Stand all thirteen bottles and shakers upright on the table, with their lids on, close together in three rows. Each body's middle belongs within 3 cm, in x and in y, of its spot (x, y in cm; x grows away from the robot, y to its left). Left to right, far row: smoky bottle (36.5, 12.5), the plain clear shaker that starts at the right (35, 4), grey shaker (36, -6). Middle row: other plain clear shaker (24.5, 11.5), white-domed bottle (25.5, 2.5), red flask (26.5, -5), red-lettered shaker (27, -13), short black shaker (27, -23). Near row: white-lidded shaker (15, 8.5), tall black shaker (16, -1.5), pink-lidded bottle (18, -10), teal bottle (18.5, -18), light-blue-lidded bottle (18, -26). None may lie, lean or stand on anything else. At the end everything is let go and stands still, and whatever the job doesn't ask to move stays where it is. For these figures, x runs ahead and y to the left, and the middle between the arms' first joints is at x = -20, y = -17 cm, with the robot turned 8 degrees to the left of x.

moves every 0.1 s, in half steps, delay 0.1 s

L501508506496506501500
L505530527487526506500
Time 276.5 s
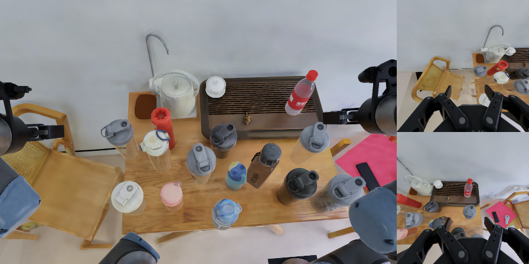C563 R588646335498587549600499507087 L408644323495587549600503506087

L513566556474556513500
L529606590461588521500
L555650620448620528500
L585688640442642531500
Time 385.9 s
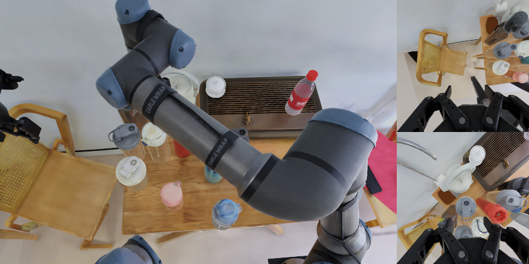C563 R465681376500600500577500436084 L385663325500600500600500493087

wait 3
R500486500
R500474500
R500474500
R500478500
R500486500
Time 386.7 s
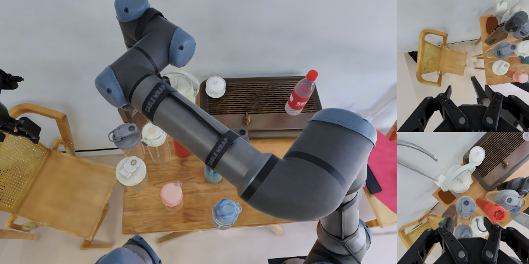C563 R465679376500600500577500436084 L385663325500600500600500493087

R500492500
R500496500
hold
hold
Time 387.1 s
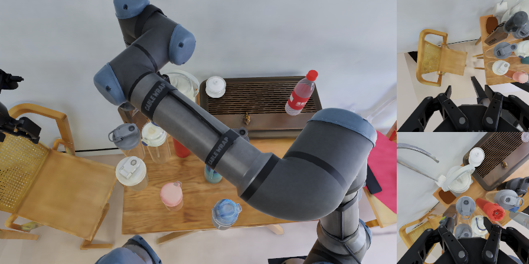C563 R465678376500600500577500436084 L385663325500600500600500493087

hold
R499502492
R495506473500506500500
R489510444500514500500
R486512407500522500500
R484518371500532500500
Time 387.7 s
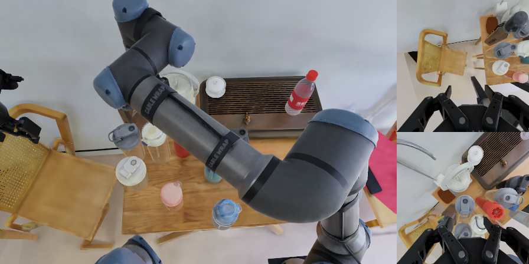C563 R464679374500600500576499435084 L385663325500600500600500493087

R488526337500538500500
R498536310502546500500
R510546292502550502500
R526556280502554502500
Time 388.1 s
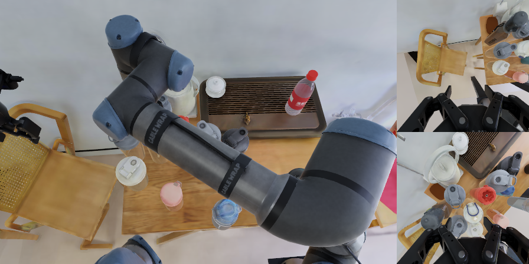C563 R462681359501600500567499426084 L385663325500600500600500493087

R542566280500556502500
R557574286500554500500
R568578299500552500500
R573578318500548500500
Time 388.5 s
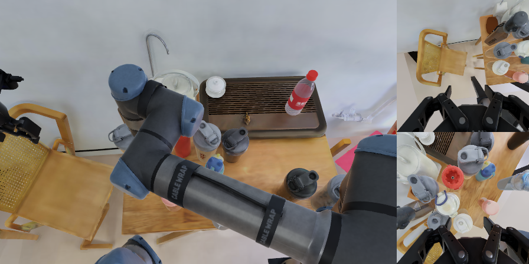C563 R466689329500600500546500411084 L385663325500600500600500493087

R574574344500542500500
R566564375500536500500
R552548410500526500500
R536532442500518500500
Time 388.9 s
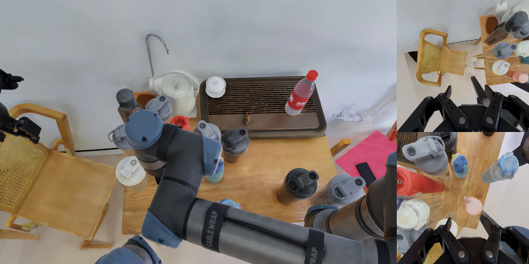C563 R474697311500600500531500405084 L385663325500600500600500493087

R520518466500510500500
R510508483
R505502491
R502500496
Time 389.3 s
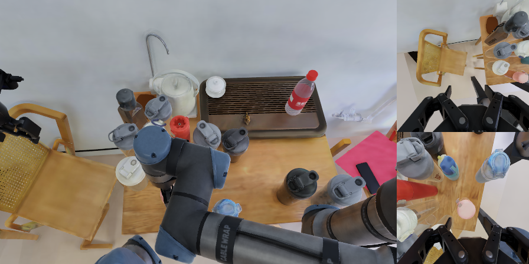C563 R478701305501600500524500403084 L385663325500600500600500493087

hold
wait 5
R500512500
R502524502
R502536500
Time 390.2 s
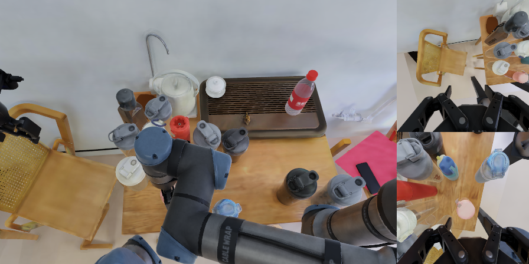C563 R478701304500600500524500403084 L385663325500600500600500493087

R502544500
R500548500
R500550502
R500552502
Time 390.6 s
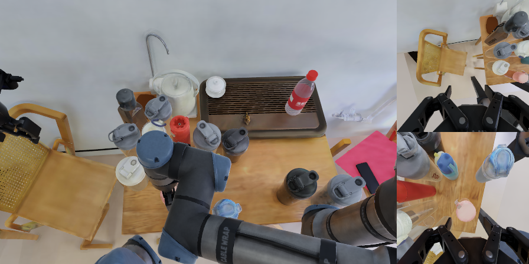C563 R478706304500600500524500403084 L385663325500600500600500493087

R500550500
R502548500
R502546500
R502540500
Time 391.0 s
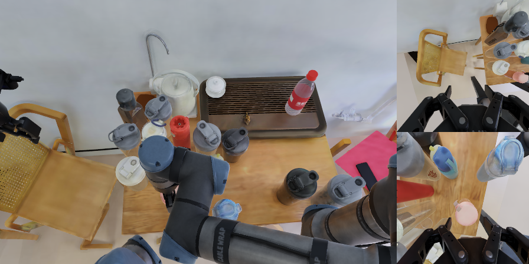C563 R478712304500600500524500403084 L385663325500600500600500493087

R502536500
R500532500
R500530502
R500528502
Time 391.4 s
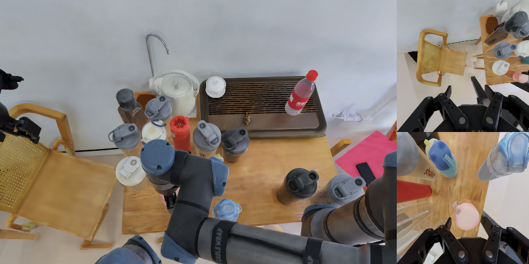C563 R478716304500600500524500403084 L385663325500600500600500493087

R500526502
R502524500
R502520500
R502516500
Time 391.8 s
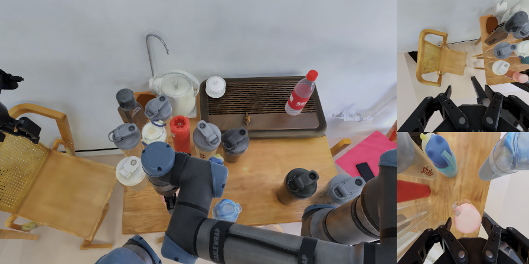C563 R478719304500600500524500403084 L385663325500600500600500493087

R502514500
R502510500
R500508500
R500506500500500500460
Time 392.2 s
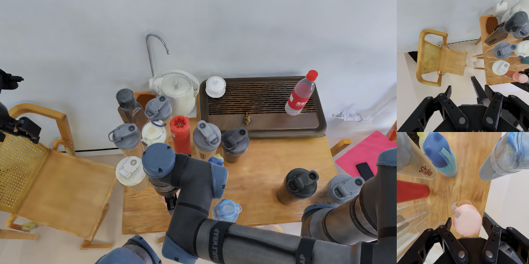C563 R478720304500600500524500403084 L385663325500600500600500493087

R500504502500500500460
R500504502500500500460
R502502500
R502490500500500500460
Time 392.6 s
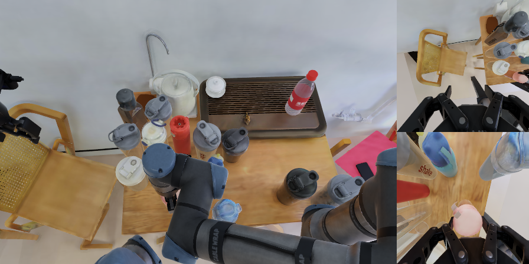C563 R478721304500600500524500403071 L385663325500600500600500493087

R502478500500500500460
R502470500500500500460
R500472502500500500460
R500478502
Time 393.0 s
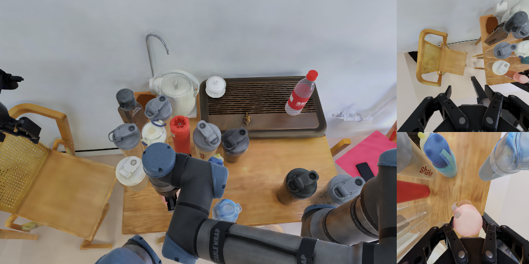C563 R479719304500600500524500403070 L385663325500600500600500493087

R500486502
R500492500
R500494500
R500496500
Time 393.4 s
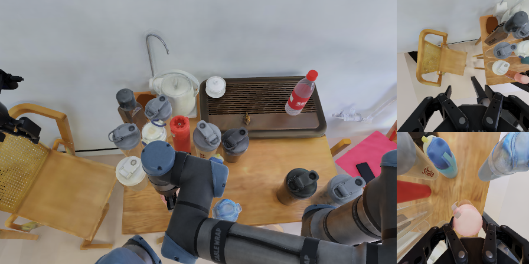C563 R479717304500600500524500403070 L385663325500600500600500493087

hold
hold
hold
R499500504
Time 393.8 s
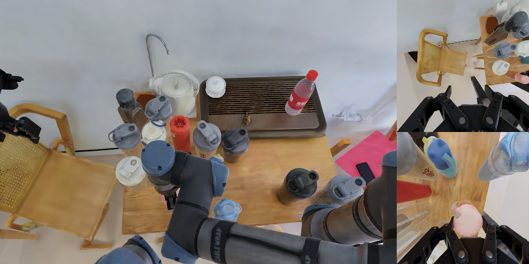C563 R479717304500600500524500403070 L385663325500600500600500493087

R505500511500492500490
R511500522500484500490
R518500535500472500490
R526500548500462500490
R533500559500454500490
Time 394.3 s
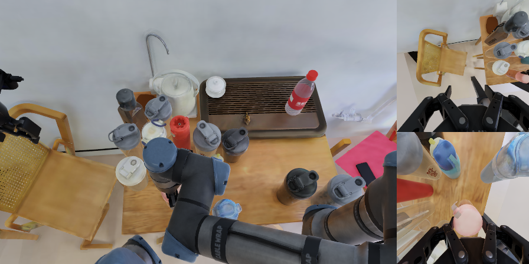C563 R480717307500600500529500404070 L385663325500600500600500493087

R540500568500446500490
R545500574500440500490
R549500577500438500490
R551500577500436500490
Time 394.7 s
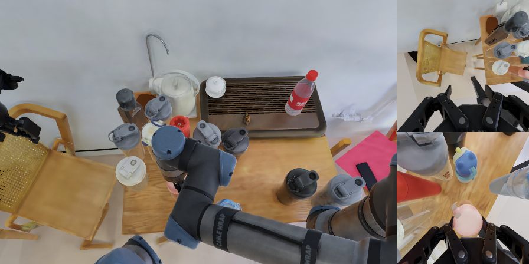C563 R484716314500600500549500413070 L385663325500600500600500493087

R551500575500438500490
R550500569500442500490
R545500560500448498490
R538500549500458498490
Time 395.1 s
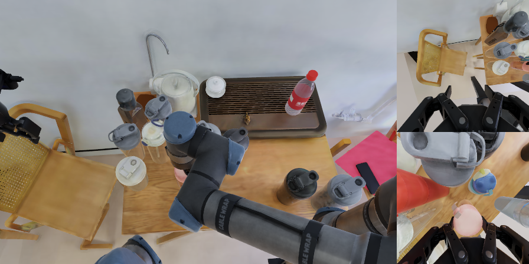C563 R490716323499600500570500428070 L385663325500600500600500493087

R530502536500468498490
R521502525500480500490
R512504516500488500490
R507504509
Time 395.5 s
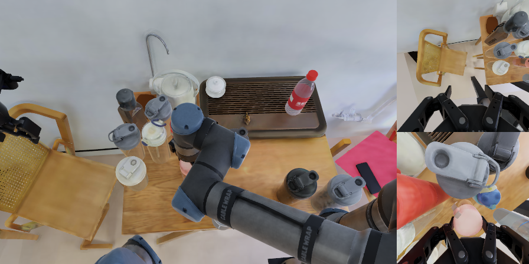C563 R494716328500600500579500439070 L385663325500600500600500493087

R503504504
hold
hold
hold
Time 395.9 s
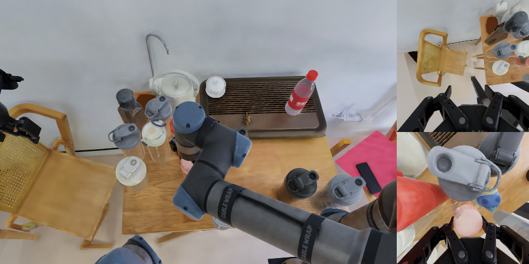C563 R494716329500600500581500441070 L385663325500600500600500493087

hold
hold
hold
hold
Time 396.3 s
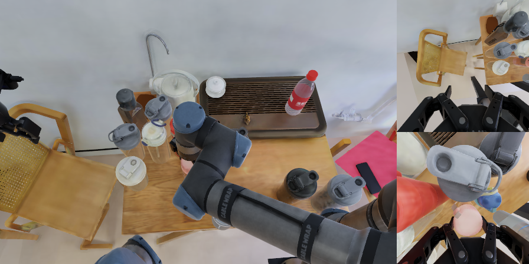C563 R494716329500600500581500441070 L385663325500600500600500493087

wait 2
R498510500
R498522500
R498524500
R500524500
R500522500
R500516500
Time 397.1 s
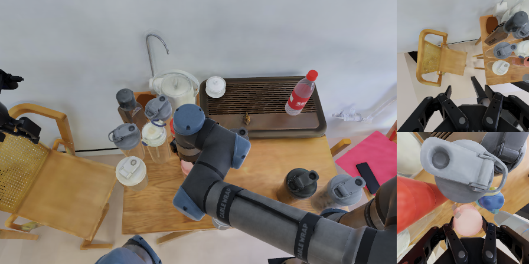C563 R494719329500600500581500441070 L385663325500600500600500493087

R500512500
R500508500500500500514
R500504500500500500512
R500502500500500500512
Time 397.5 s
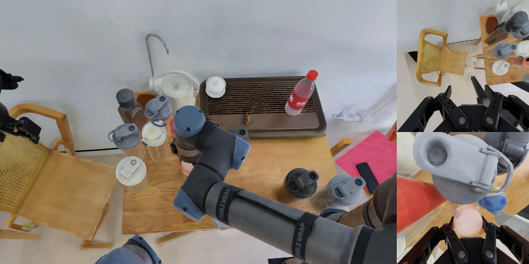C563 R494720329500600500581500441070 L385663325500600500600500493087

R498502500500500500512
R498488500500500500511
R500476500
R500464500
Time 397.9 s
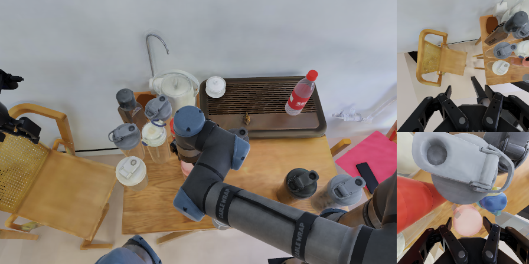C563 R494720329500600500581500441082 L385663325500600500600500493087

R500454500
R500450500
R500448500
R498448500
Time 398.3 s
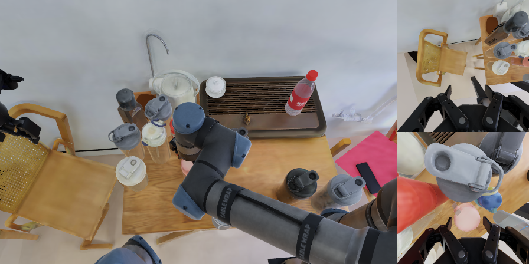C563 R494716329500600500581500441082 L385663325500600500600500493087

R498452500
R498452500
R500452500
R500450500
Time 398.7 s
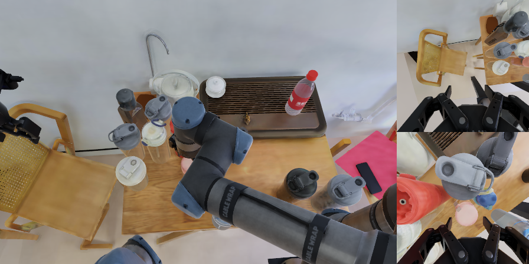C563 R494710329500600500580500441082 L385663325500600500600500493087

R500448500
R500448500
R500452500
R500450500500500500469
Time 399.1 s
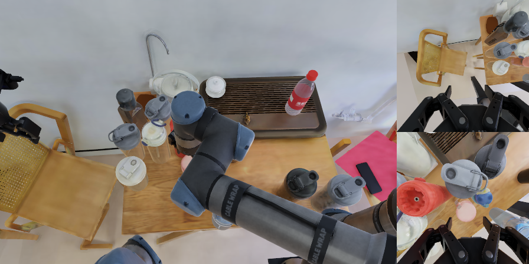C563 R494706329500600500580500441082 L385663325500600500600500493087

R500450500500500500469
R500460500500500500469
R500472500
R500482500500500500481
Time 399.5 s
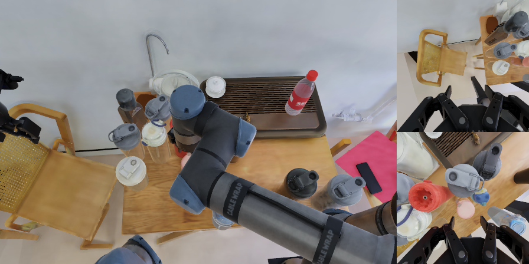C563 R494700329500600500580500441063 L385663325500600500600500493087

R500490500500500500495
R500492500
R500494500
R500496500
